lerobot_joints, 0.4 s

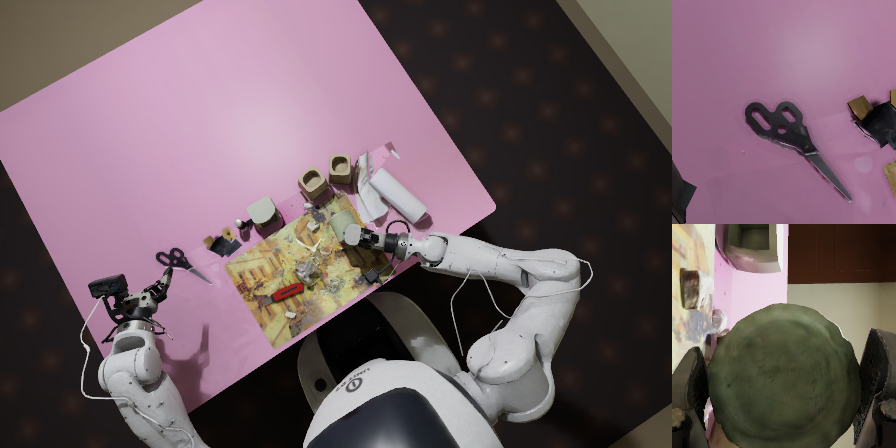R joints -65 -29 21 -92 -130 35 -8, 388 -155 101, 66 75 -9, 10 3 99, 79. L joints 69 -56 -90 -97 48 -11 -51, 565 335 232, 80 -25 -54, -28 -96 3, 120. Camera 316 -76 1202, 11 -7 -99, -53 -85 0
{"right_j1.pos": -64.9, "right_j2.pos": -29.0, "right_j3.pos": 20.5, "right_j4.pos": -92.2, "right_j5.pos": -129.5, "right_j6.pos": 35.4, "right_j7.pos": -8.0, "right_grip.pos": 66, "left_j1.pos": 69.0, "left_j2.pos": -55.5, "left_j3.pos": -89.6, "left_j4.pos": -97.0, "left_j5.pos": 47.9, "left_j6.pos": -11.1, "left_j7.pos": -51.2, "left_grip.pos": 100}

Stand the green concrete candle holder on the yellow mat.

{"right_j1.pos": -63.3, "right_j2.pos": -17.0, "right_j3.pos": 20.4, "right_j4.pos": -108.4, "right_j5.pos": -108.0, "right_j6.pos": 11.6, "right_j7.pos": -12.9, "right_grip.pos": 32, "left_j1.pos": 69.0, "left_j2.pos": -55.5, "left_j3.pos": -89.6, "left_j4.pos": -97.0, "left_j5.pos": 47.9, "left_j6.pos": -11.1, "left_j7.pos": -51.2, "left_grip.pos": 100}
